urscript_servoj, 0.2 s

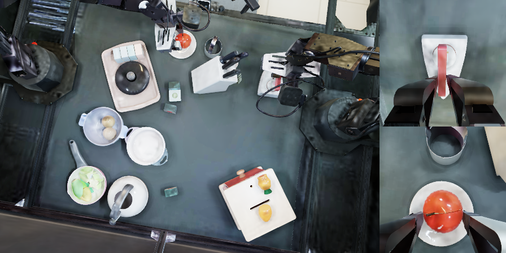R joints 26 12 23 -17 32 35, -172 -51 46, -4 40 -91, 100 7 -1, 49. L joints -25 -15 49 0 54 -119, -106 262 62, -1 -1 -100, 5 -100 1, 9. Camera 165 37 785, -9 -2 -100, -17 99 0
servoj([0.4475, 0.2172, 0.3966, -0.2918, 0.5618, 0.6108]) # right
rq_move(48) # right
servoj([-0.4396, -0.2542, 0.8611, -0.0067, 0.9373, -2.0768]) # left
rq_move(217) # left

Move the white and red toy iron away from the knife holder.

servoj([0.4508, 0.2426, 0.4080, -0.3177, 0.5247, 0.6337]) # right
rq_move(105) # right
servoj([-0.4395, -0.2397, 0.8635, -0.0150, 0.9342, -2.0674]) # left
rq_move(255) # left
